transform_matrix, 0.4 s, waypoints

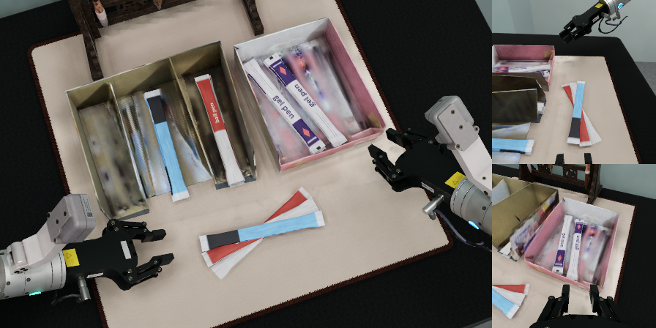R 451 -226 99, 77 37 -53, 44 -90 0, 28. L 407 101 69, 2 -87 -49, -99 -7 9, 28. Camera 179 49 1000, 31 -9 -95, -28 -96 0
right matrix: 0.474 0.436 0.765 0.451 0.228 -0.900 0.371 -0.226 0.850 -0.002 -0.526 0.099; gripper: 0.028
left matrix: 0.113 -0.993 0.017 0.407 -0.484 -0.070 -0.872 0.101 0.868 0.090 -0.489 0.069; gripper: 0.028

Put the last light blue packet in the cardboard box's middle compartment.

right matrix: 0.432 0.451 0.781 0.430 0.220 -0.893 0.393 -0.249 0.874 0.002 -0.485 0.112
left matrix: 0.087 -0.994 -0.069 0.411 -0.494 0.017 -0.869 0.077 0.865 0.110 -0.489 0.058
